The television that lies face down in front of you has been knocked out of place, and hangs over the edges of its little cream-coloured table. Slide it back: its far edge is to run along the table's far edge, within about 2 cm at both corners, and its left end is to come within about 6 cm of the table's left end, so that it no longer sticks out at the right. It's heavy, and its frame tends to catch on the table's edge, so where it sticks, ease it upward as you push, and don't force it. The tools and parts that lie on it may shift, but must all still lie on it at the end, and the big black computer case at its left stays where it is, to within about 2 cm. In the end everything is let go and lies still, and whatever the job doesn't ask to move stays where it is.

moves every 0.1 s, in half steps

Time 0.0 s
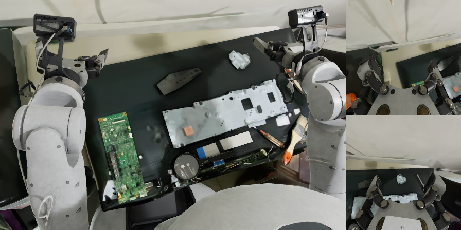C575 R600666339478555581596500526121e626667219 L480666322503557582600498498121e487662198

R515504485501502508500 L506506478500502500493
R531506471502506518500 L510512457502502500493
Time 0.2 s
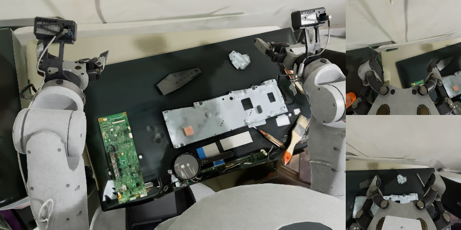C575 R602666338476553581597504526121e626666216 L481667320503556583600498498117e488662195

R546514456500510524493 L514520437500502500484
R551516451500510526493 L517524429500504500488
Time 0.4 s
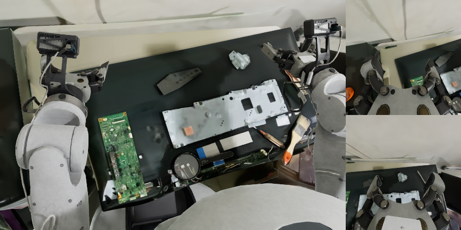C575 R606667334474550582596513523117e626666209 L483668314504556583600498497108e489661188

R546516456500508522495 L516520439500504500493
R546516456500510522495 L514522439500502500487
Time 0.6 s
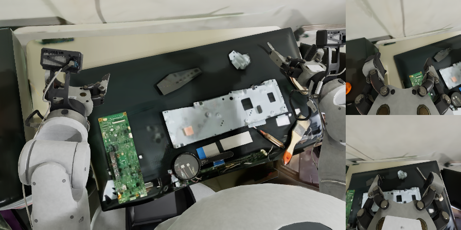C575 R610668330472548583596521521114e625664202 L484670308505555583600498496102e490658180

R549514452502510524500 L516520433500502500488
R546516456502510522500 L514522437498502500492
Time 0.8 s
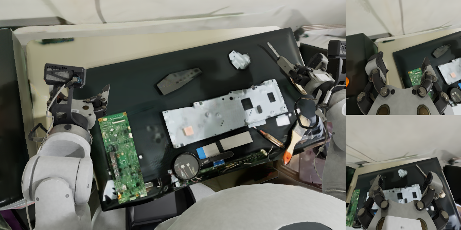C575 R614668326470545584594527519111e624663198 L485671303505555584600498495094e491656174

R548518456500510522495 L514520439500504502487
R549516452500510526500 L516522433502504502488
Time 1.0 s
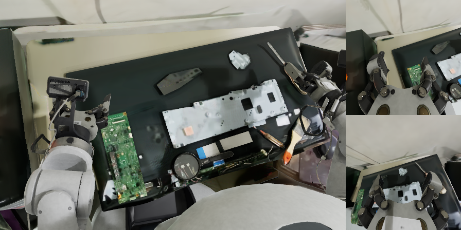C575 R618669322469541586592535517109e622661193 L487673298506554584600498494089e493652167

R548518458500510522500 L516522437498504500492
R546520458500508522500 L516522435498504500487
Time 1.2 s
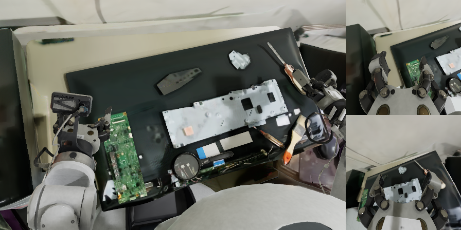C575 R624670317467537587588545514107e620658187 L489675290507554584600499493079e494645158

R549518452500508524500 L516520433500502500488
R548518456498510520500 L514524437498502500493
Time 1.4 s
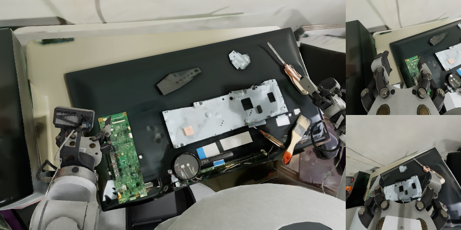C575 R628672313467534588585552512107e620656184 L490677284507553584600499492071e496639152

R548518456500510522492 L518522437498504500487
R548516454502510526492 L518520431500504500488
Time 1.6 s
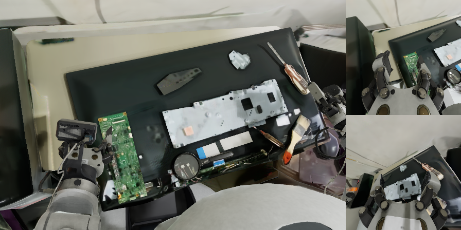C575 R632672309466530589580559511102e619655181 L491679278508552585600499491063e497633147

R548520456498510522495 L516522435498504500492
R546518456500510522495 L518522435498504500487
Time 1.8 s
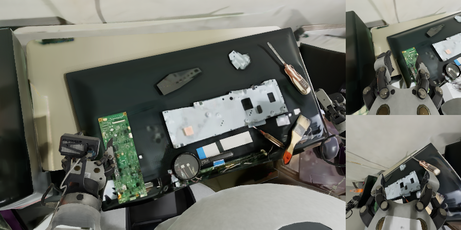C575 R636674305467528590576564508100e619653180 L493680273509553585600499491059e497627143

R549516452502510526500 L518520433500504500489
R546520458498508522500 L518524435496504500493
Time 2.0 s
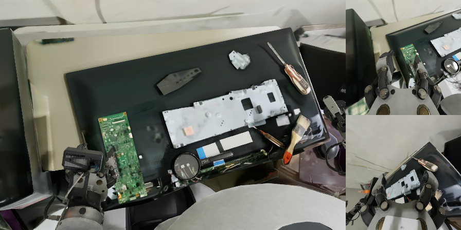C575 R641674301467523592570571507096e618652177 L494681267509551585599499489049e498620139

R546520458498508520495 L518524435496504500487
R548514454502508524500 L520522432500504498488
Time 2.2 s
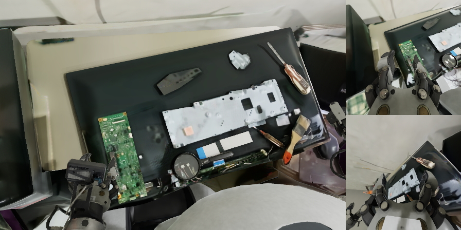C575 R646676296468519593562578506093e619650176 L496683260511551585599499488042e498613137

R546516456500508522500 L516524435498502500492
R546518456500508522500 L514526435498502500487
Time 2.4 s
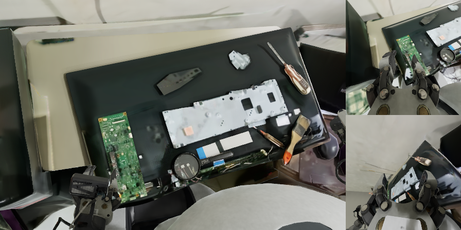C575 R651677292469516594555583505092e620649174 L498685254512551585599499487035e499607135

R548516454502508524500 L517522431500502500488
R544518458498508520500 L514524435498502500492
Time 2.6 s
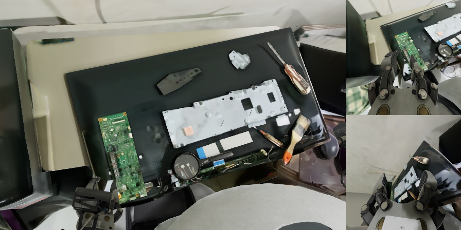C575 R654678288470512595549587504092e621648173 L499686249512550586599500486027e499603134

R544516458498508522492 L514526437498502500487
R546516456502508526492 L514528435500504500488
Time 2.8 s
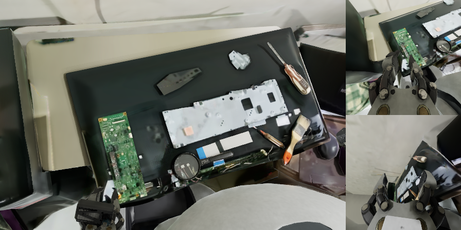C575 R660679283472509596540592503087e623647172 L501689242513550586599499485019e499599134

R544518458500508520495 L516528439498504500493
R544524460500508520495 L515534443498502502491
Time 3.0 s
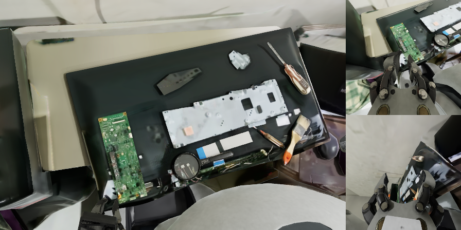C575 R664681279474506596533595503084e625646172 L503692236514550586599500484013e498597134

R546526458502508524500 L515540443500502500492
R542528462500508522500 L515540449
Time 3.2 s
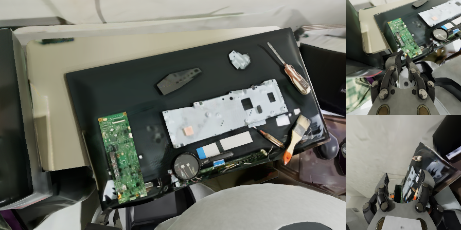C575 R668684275476503597524597503081e627646172 L504696231515550585599499483005e498597134

R539536466500506518500 L512548459500502500495
R539546466500504516500 L513556467
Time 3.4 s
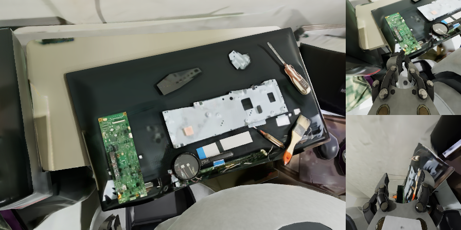C575 R672688271478501597518598503081e628646173 L506701227516550585598499482000e498599134

R537546471501506514500 L511554471
R521554486499504510500 L510552483
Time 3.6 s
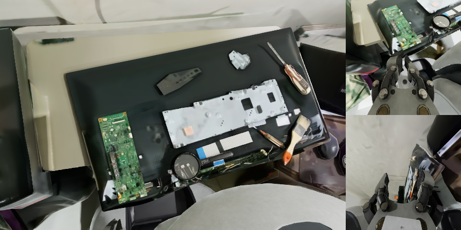C575 R675691268479500598514599503081e630647175 L507705224516550585598499482000e498602134

R508568497499502506500 L509558489
R506572501501502506500 L509562493
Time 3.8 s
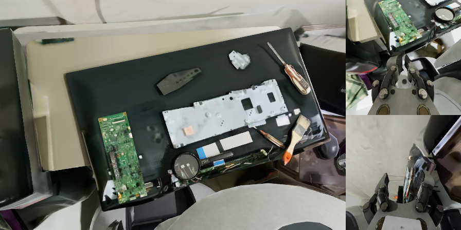C575 R676700267480500598512599502081e632650179 L508712222516550585598499482000e498608135

R504544502 L504538496
R497540512 L502528502
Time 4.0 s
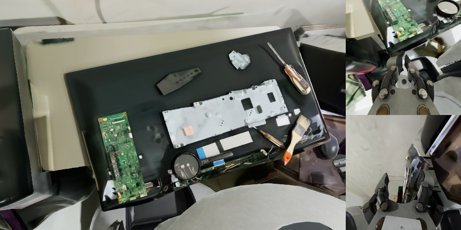C575 R676704267481500598510599502081e633652182 L508716222516550585598499482000e498611136

R493546515500500502500e519516532 L502530504502502502500
R490550517499500506500e519516536 L502530504
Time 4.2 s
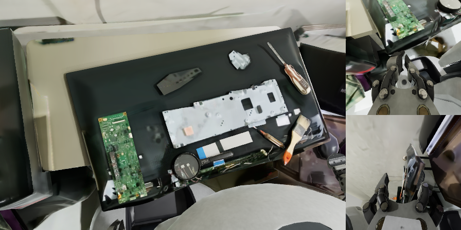C575 R675709269481499598509600502081e635654185 L509719222516550585598499481000e498614137

R493542513 L502524504
R495532512 L502520502
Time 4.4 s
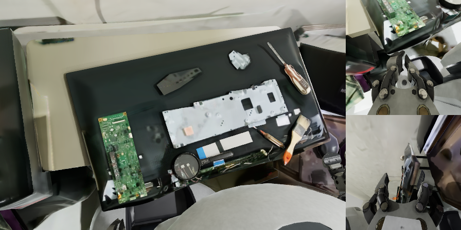C575 R674713270481500598508600502081e636656188 L509721222517550585598500481000e498616138

R497522514 L500516504
R497518514 L500514504
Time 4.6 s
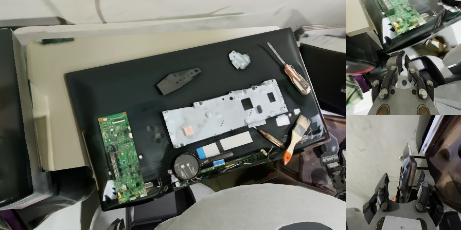C575 R674715271481499598508600502081e637657191 L509723222517550585598500481000e498617138

R495514512 L500512504
R495512510 L500510502
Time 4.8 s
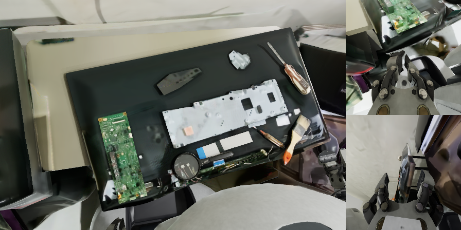C575 R674716271481499598508600502081e637657192 L509724223517550585598500481000e498618139

R497512510 L500508502
R497512510 L500508502
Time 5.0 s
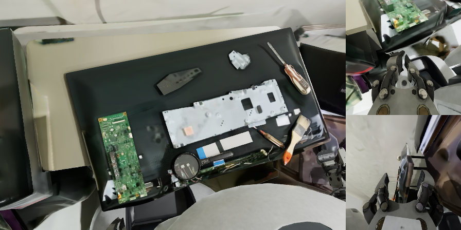C575 R673718272481499598508600502081e637658194 L509725222517550585598500481000e498619139

R497512510 L502510502
R497508506 L500506502
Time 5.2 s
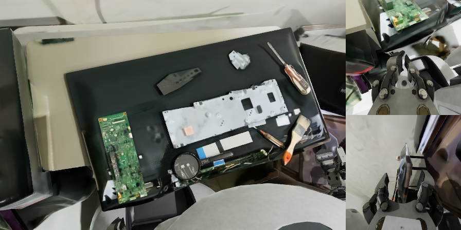C575 R673719272481499598508600502081e637658195 L509726222517550585598500481000e498620139

R500502504
hold
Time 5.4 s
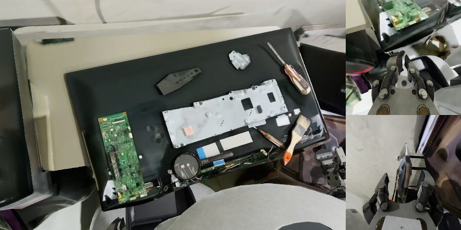C575 R673719273481499598508600502081e638658195 L509726223517550585598500481000e498620139

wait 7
R492496519 L491498505
R484494539502496500500 L483494510
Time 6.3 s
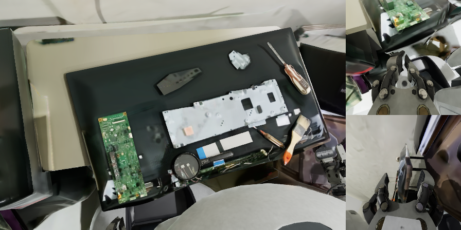C575 R673719274481500598508600502081e637658195 L509726223516549585598500481000e498620139

R478494542 L485494515
R484498541 L493496515
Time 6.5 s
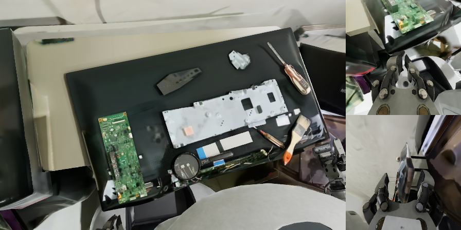C575 R671719280479499598508600503081e637659197 L507725225516549585598501482000e497620139

R492498523500500500460 L499500508
R493500507500500502460
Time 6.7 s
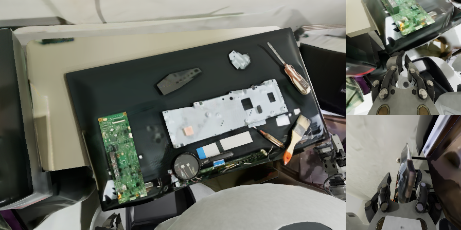C575 R670718282479499598508600503068e637659197 L507725225516549586598501482000e497621140

R496502500500500502460
R496494502502498498460
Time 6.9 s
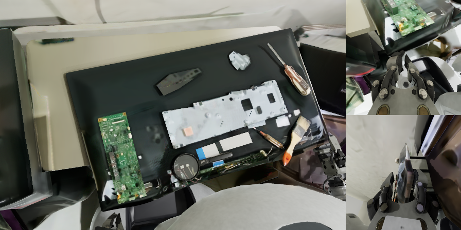C575 R670719281480500598507600502051e637659197 L507725226516549586598501482000e497621140

R496494504502498498460
R496494504502498498460
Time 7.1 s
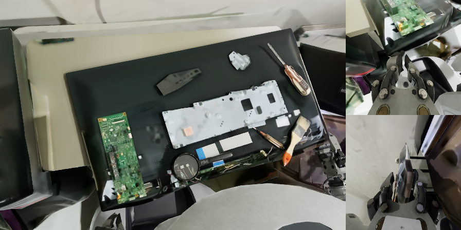C575 R670719281480500598507600502051e636659197 L507725225516549586598500481000e497621140

R496486504 L500500504
R496478504 L497498506
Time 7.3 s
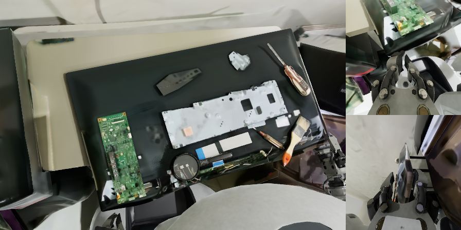C575 R670719281480501598507600501051e636659196 L507725225516550585598500481000e497621140

R498474504 L497496508
R499472508 L497498508
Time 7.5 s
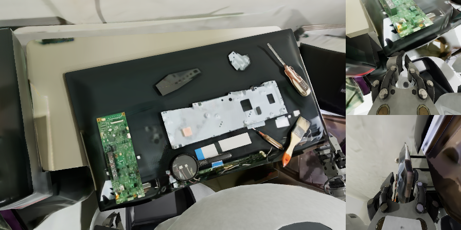C575 R669718280479501598506600500051e635659194 L506725226516550585598500481000e497621140

R501472510 L499498508
R503474510506500499490 L499498510
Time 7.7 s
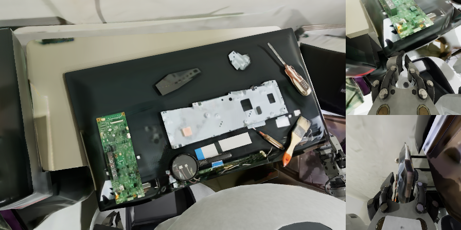C575 R669717280479501598506600500051e635658193 L506725227516550585598500481000e497621140

R501476508506500499490 L497498510
R501476508506500497490 L495498510
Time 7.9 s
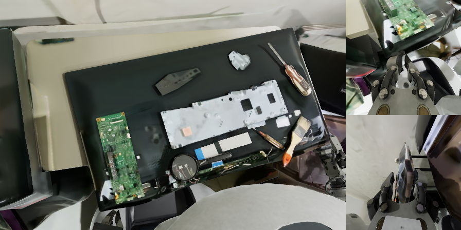C575 R669717280479501598506600500051e635658193 L506725228516550585598500481000e497621140

R499476508506500497490 L493498511
R497476510 L491498513
